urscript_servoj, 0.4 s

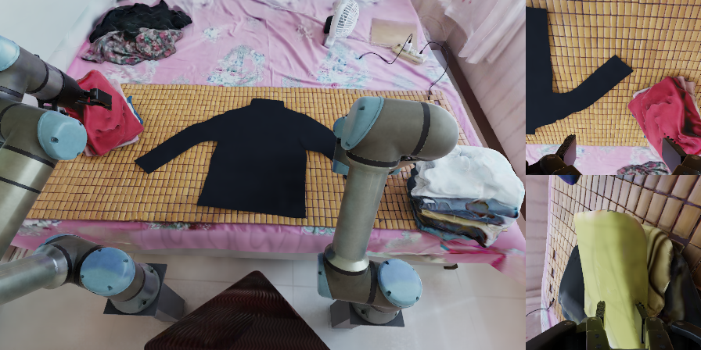R joints 83 -57 120 -192 -127 -48, 611 -483 73, 42 -65 -63, -28 57 -77, 33. L joints 73 -126 111 -105 -82 -16, 380 447 434, 50 2 -87, -4 100 0, 88. Camera -191 -38 992, 55 2 -84, 4 -100 0
servoj([1.4448, -0.9879, 2.0915, -3.3515, -2.2101, -0.8460]) # right
rq_move(159) # right
servoj([1.2823, -2.1994, 1.9414, -1.8259, -1.4246, -0.2739]) # left
rq_move(0) # left

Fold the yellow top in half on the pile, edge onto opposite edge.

servoj([1.4492, -1.0247, 2.0937, -3.2871, -2.1952, -0.8270]) # right
